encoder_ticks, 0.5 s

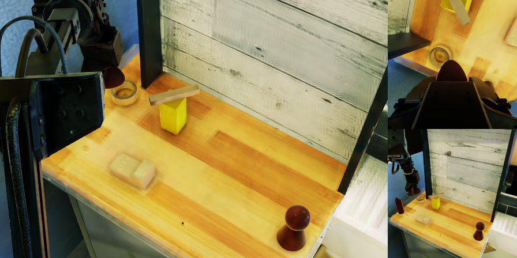R joints 39 41 -18 -1 55 107, 362 287 92, 17 8 -98, -91 -37 -19, 39. Camera 9 -123 671, 48 35 -80, 58 -81 0
2493,2511,1839,2033,2674,3261,39

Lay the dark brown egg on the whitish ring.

2468,2629,1733,2045,2624,3166,29
